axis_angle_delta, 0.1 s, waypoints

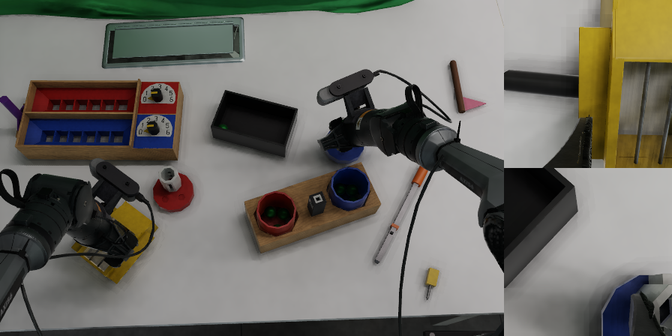R 401 -140 54, 46 18 -87, 38 -93 1, 32. L 211 277 77, 5 6 -100, -61 -79 -8, 82. Camera -13 15 858, 39 2 -92, -4 -100 -4

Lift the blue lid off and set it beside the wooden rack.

right position: 0.1 0.0 0.0; rotation: 0.51 -0.69 -0.51 0.5; gripper: 1.9
left position: 0.0 0.0 -0.7; rotation: 0.68 0.67 0.29 0.4; gripper: 8.2
